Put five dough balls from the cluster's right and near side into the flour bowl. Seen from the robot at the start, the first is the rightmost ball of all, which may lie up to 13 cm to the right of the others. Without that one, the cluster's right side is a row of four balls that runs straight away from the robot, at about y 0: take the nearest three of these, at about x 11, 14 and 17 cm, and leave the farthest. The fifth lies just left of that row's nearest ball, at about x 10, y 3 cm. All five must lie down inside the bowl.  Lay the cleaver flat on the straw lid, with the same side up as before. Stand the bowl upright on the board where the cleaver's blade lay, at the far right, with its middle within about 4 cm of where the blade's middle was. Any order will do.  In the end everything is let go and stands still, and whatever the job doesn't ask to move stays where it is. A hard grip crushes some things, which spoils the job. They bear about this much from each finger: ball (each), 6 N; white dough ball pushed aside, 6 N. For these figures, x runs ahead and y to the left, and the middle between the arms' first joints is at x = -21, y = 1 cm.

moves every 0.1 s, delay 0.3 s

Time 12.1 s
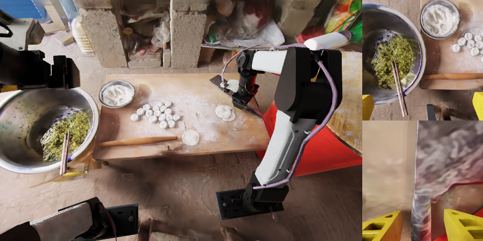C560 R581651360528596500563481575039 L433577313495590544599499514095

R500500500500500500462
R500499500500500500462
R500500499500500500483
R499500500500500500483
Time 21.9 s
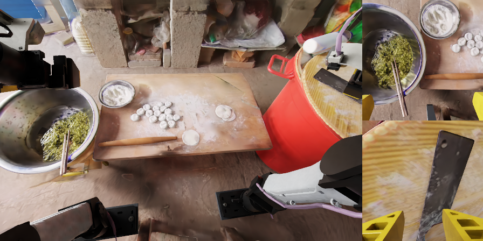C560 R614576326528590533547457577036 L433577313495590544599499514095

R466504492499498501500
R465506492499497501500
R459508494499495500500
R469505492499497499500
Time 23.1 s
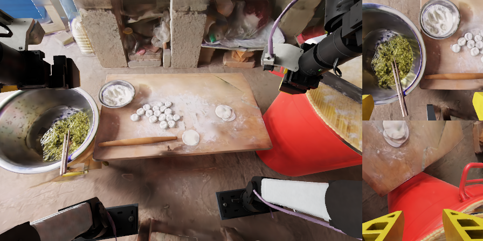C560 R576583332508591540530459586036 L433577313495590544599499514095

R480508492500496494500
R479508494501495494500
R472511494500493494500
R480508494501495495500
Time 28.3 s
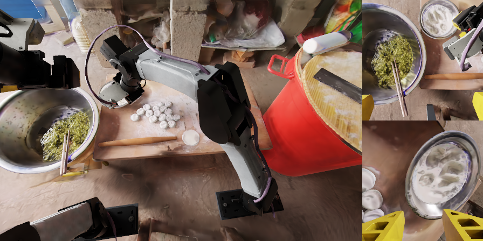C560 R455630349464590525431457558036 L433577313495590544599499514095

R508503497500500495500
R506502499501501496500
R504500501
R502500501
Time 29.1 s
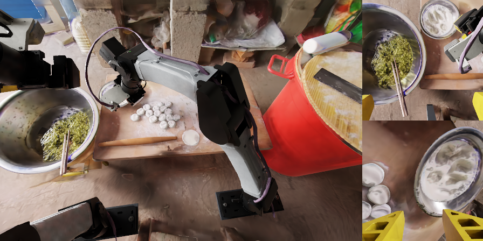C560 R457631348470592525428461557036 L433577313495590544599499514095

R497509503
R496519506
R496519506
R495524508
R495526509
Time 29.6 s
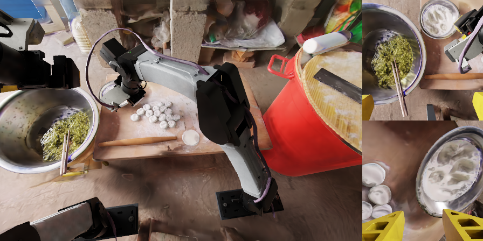C560 R458632347470592525428461557036 L433577313495590544599499514095

R495527509
R496523508
R496519507
R496516507
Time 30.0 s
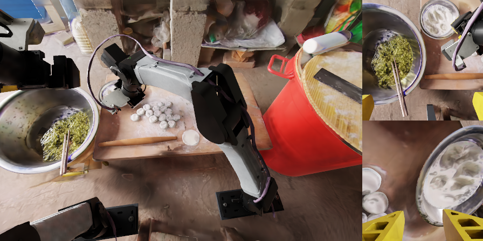C560 R456637349470592525428460557036 L433577313495590544599499514095

R496515508
R496516508
R496515508
R495513508
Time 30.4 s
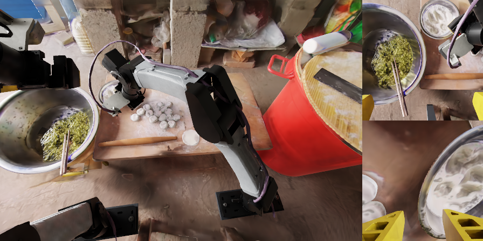C560 R455642349470592525428461557036 L433577313495590544599499514095

R495508508
R495504508
R496502508
R496501507
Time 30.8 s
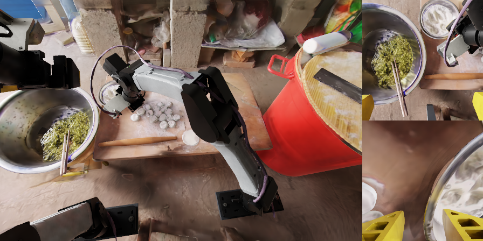C560 R455646349471593524427462557036 L433577313495590544599499514095

R496501507
R496501506
R497501505
R498501503
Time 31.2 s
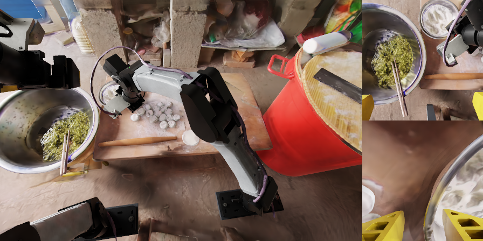C560 R455646350471592525427462557036 L433577313495590544599499514095

hold
hold
hold
R500500501499501501464
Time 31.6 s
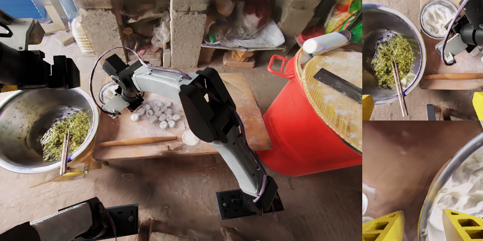C560 R454647351470592525427461556036 L433577313495590544599499514095

R500500500499501500464
R500500500499501500487
hold
hold
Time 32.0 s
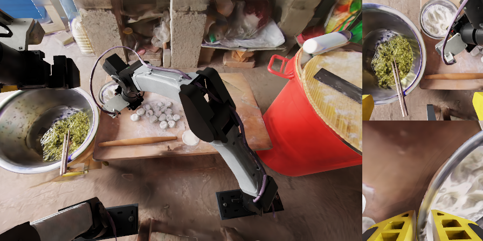C560 R454647351469592525428460557009 L433577313495590544599499514095

hold
hold
hold
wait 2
R510487499500502500497
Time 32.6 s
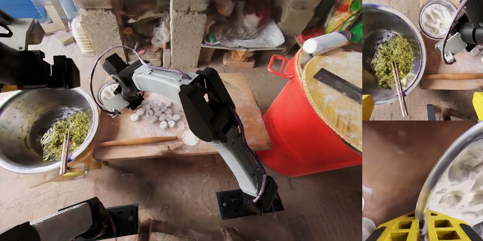C560 R453647351469592525428460557004 L433577313495590544599499514095

R520475500500504500497
R533468501500506500497
R543461503501508500497
R539457507503508502497
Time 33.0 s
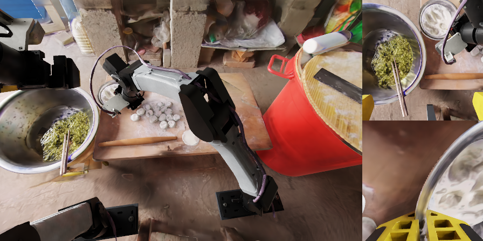C560 R454647351470592524428461557004 L433577313495590544599499514095

R537458511505510504497
R536462513506510505497
R539468513506511505497
R527472513507509505497
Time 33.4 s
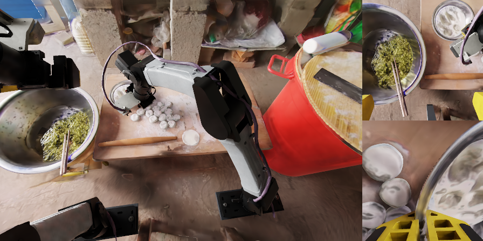C560 R467643350476594522431467564004 L433577313495590544599499514095

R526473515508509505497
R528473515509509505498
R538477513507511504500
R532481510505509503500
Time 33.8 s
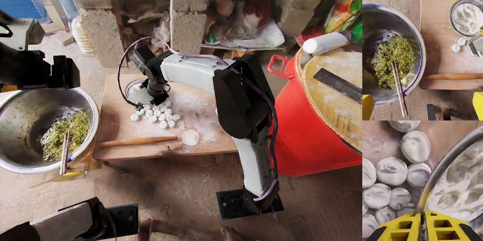C560 R480640353478595524438468571002 L433577313495590544599499514095

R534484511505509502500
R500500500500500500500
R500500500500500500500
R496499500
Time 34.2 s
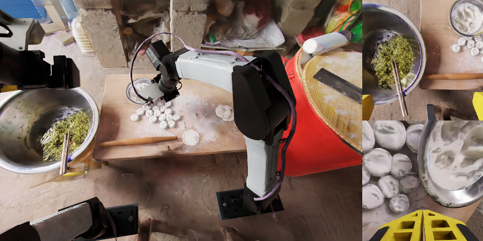C560 R490637356479593529446464576000 L433577313495590544599499514095

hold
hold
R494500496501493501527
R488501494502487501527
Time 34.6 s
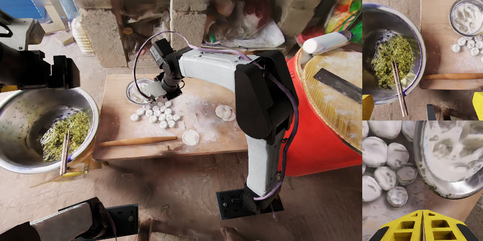C560 R491637358479593529447464577000 L433577313495590544599499514095

R480504491503480502518
R475507489503475502500
R476515491502478501500
R481520493501483500500
R486520496501488500500
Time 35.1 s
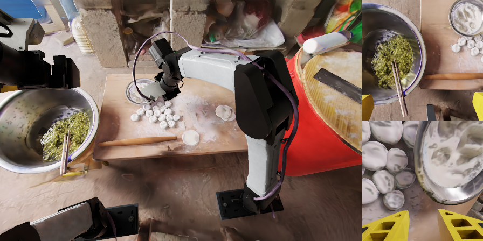C560 R488636357475592529440462571027 L433577313495590544599499514095

R489511498502492501500
R491507499502494502500
R492508499502495501500
R493512498501496500500
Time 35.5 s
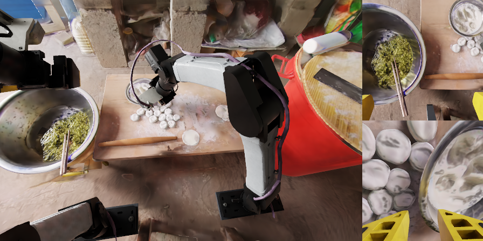C560 R484642356471593525431462562027 L433577313495590544599499514095

R494514498500497500500
R494513498
R494511498
R495507498
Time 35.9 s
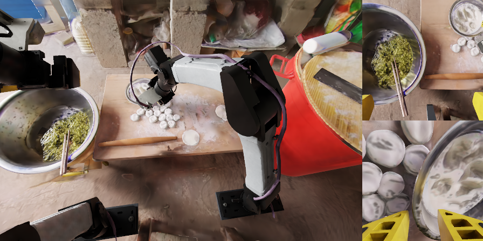C560 R482643357470592526430460560027 L433577313495590544599499514095

R495505497501497500500
R496503497501497500500
R496503496500497500500
R497503496
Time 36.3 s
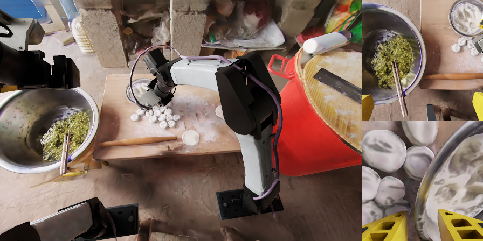C560 R482646357470592525430461560027 L433577313495590544599499514095

R497503496
R497503497
R498503497
R499503498
R501502499
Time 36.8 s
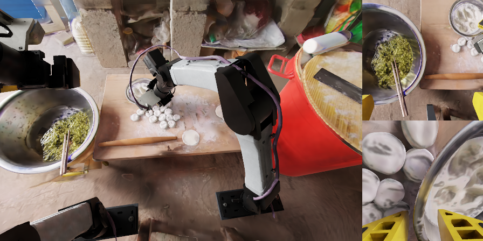C560 R481646357470592525429460559027 L433577313495590544599499514095

R501501499
R501502499
R502502499
R501501499
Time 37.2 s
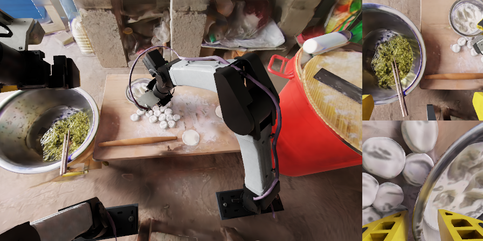C560 R480646356469592525429460558027 L433577313495590544599499514095

hold
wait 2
R500500500500500500473
R500500500500500500473
R500499500500500500491
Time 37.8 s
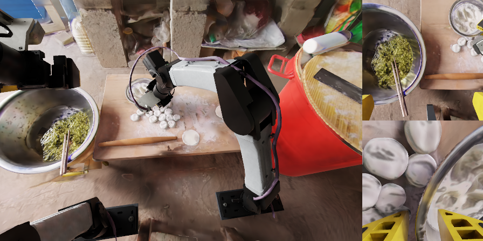C560 R481647356469592525428461558027 L433577313495590544599499514095

hold
hold
hold
hold
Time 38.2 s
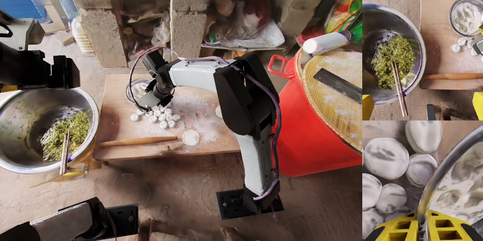C560 R481647356469592525428461558005 L433577313495590544599499514095

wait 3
R506485501501502500496
R512471501501503500496
R529461503500507500496
R542451506501512501496
R549453512504515503496
R551461516505517503496
R548472516505517503496
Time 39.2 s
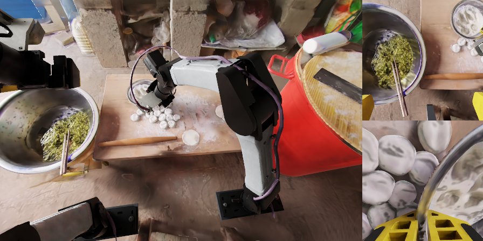C560 R484645354472594522428465560005 L433577313495590544599499514095

R532480512505512502496
R532481512505512502496
R534477515507513503496
R541474517508515503496
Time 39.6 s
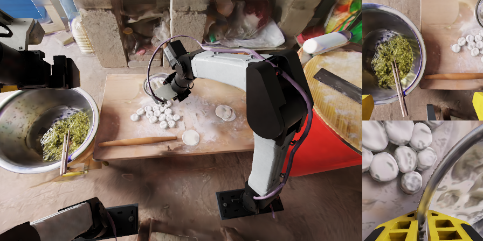C560 R500639357476594525438465570005 L433577313495590544599499514095

R532473518508513503496
R532474520509514503496
R534477518509514503496
R542479517508516503496
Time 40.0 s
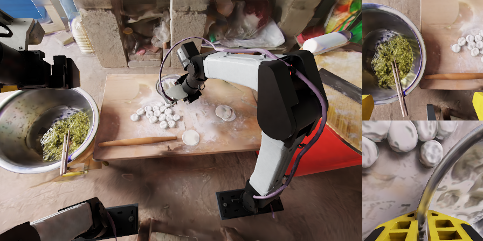C560 R511639357480595525445468577005 L433577313495590544599499514095

R533478516508513502496
R534478519509513502496
R535479518509514502496
R541481516509515502496
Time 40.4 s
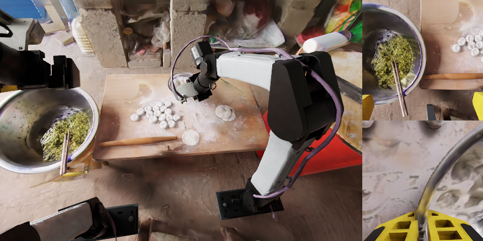C560 R522639359483595527455468583005 L433577313495590544599499514095

R533480516509513502496
R535481517509513501496
R536481518509514501496
R542483518509516501496
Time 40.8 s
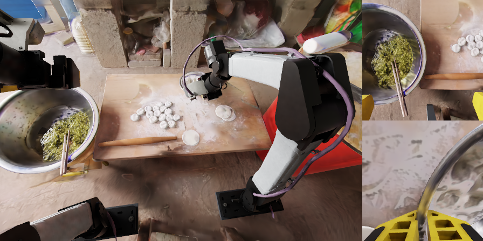C560 R533639361487595529465468588005 L433577313495590544599499514095

R535482516509513501496
R536483516509513500496
R537484516509513500496
R541485517509514500496
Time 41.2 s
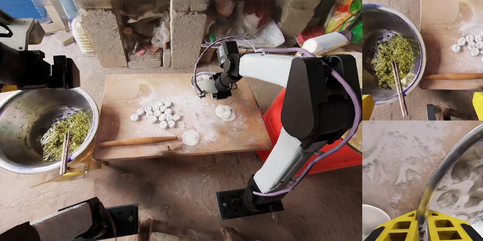C560 R544640364491595531476468592005 L433577313495590544599499514095

R532485515509512500496
R527491515509510500496
R521497513508507499496
R520500513508506499496
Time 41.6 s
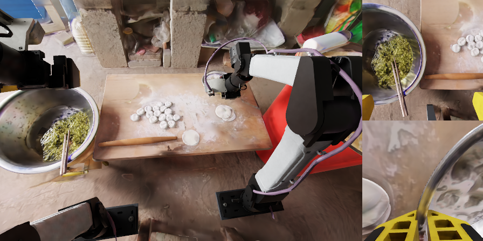C560 R557641366495594533488467594005 L433577313495590544599499514095

R519501513507506499496
R518503513507505499496
R513504512506504499496
R510504511505503499496
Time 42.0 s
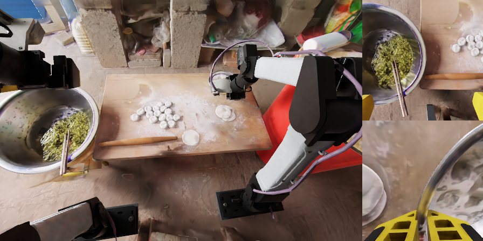C560 R561642366496594535492465593005 L433577313495590544599499514095

R509503511505502499496
R510502511506502499496
R511502511506502499496
R510502509505502499496
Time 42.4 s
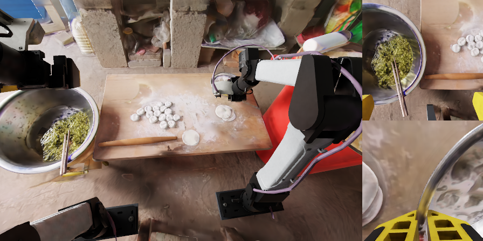C560 R563645367497594535494465593005 L433577313495590544599499514095

R508501508504502499496
R507500506504502499496
R507500505503502499496
R507500505503502499496
